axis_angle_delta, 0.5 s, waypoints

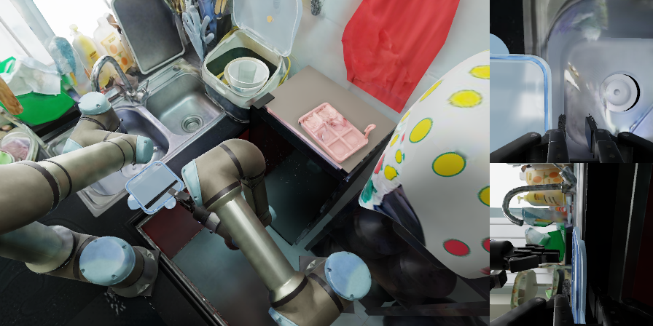R 278 232 5, 48 88 0, 0 0 -100, 24. L 384 396 57, 0 0 -100, 66 75 0, 24. Camera -107 -45 970, 48 2 -88, 6 -100 1

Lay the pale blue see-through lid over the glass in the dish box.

right position: -0.2 -0.4 1.3; rotation: 0.26 -0.96 -0.07 0.1; gripper: 0.0
left position: 0.0 0.0 0.0; rotation: 0.20 0.26 -0.94 0.1; gripper: 2.4
